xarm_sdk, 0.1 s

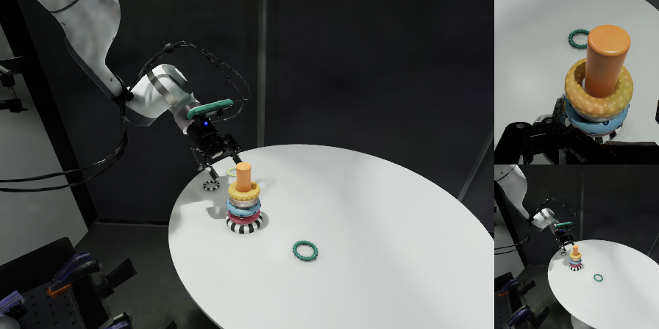R 570 -13 148, 2 -77 -64, -100 -4 1, 87. Camera 193 -485 512, 60 64 -49, 72 -69 -2
arm.set_servo_cartesian([570.2, -12.9, 147.9, 179.4, -50.0, -87.5])
arm.set_gripper_position(847)

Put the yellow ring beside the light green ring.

arm.set_servo_cartesian([571.5, -29.0, 135.9, 179.4, -50.0, -87.5])
arm.set_gripper_position(845)
